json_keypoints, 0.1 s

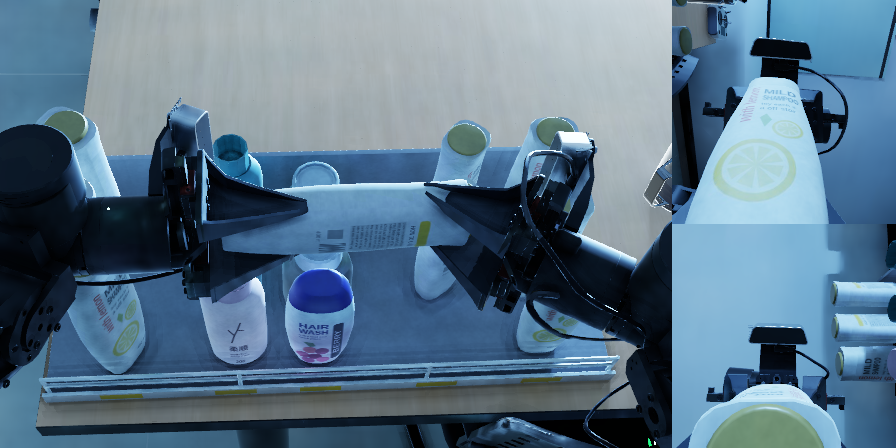R 344 -100 334, 48 88 0, 0 0 -100, 41. L 331 9 335, 7 -100 0, 1 0 100, 51. Camera 5 1 872, 52 -4 -85, -1 -100 4
{"right": {"points": [286.3, -204.9, 334.5, 344.3, -99.8, 364.8, 344.0, -99.8, 303.3]}, "left": {"points": [321.7, 129.0, 335.3, 331.1, 9.3, 370.8, 330.2, 9.3, 299.5]}}

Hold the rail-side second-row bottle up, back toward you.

{"right": {"points": [285.9, -204.6, 337.0, 342.3, -98.6, 346.0, 342.3, -98.8, 326.0]}, "left": {"points": [321.5, 129.3, 335.4, 330.9, 9.6, 350.6, 330.6, 9.6, 319.5]}}
